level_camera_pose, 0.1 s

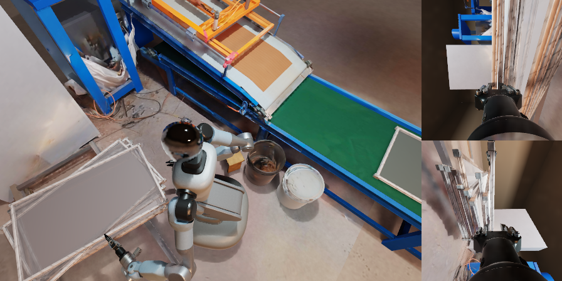R -320 1476 696, -99 1 -14, -1 -100 2, 43. L -655 1482 205, -77 2 64, 1 100 -2, 27. Camera 1947, 0 85 52, 100 0 0
R420869424401501486499400502043 L336870301423502564501600498027

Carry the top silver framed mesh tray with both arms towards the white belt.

R420869424401501486499400502044 L337870301423502563501600498000
